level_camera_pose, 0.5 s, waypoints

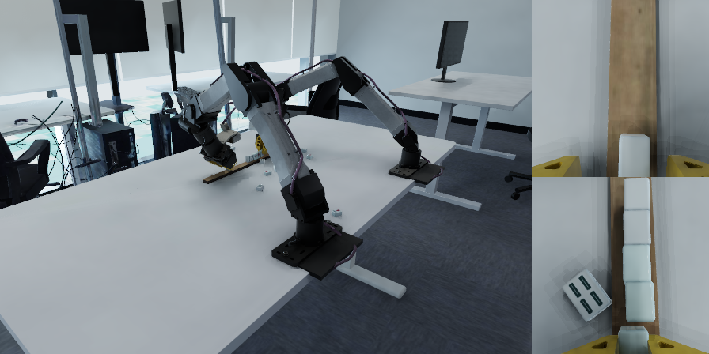R -10 441 1291, -37 80 -47, -78 2 63, 11. L -132 444 1149, 34 82 45, 80 0 -61, 38. Camera 476, 0 39 92, 100 0 0
R497610573463580453422502563011 L467611537534582545580500439038

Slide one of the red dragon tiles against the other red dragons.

R496610573463581454422500563005 L468611537536581546579500438038
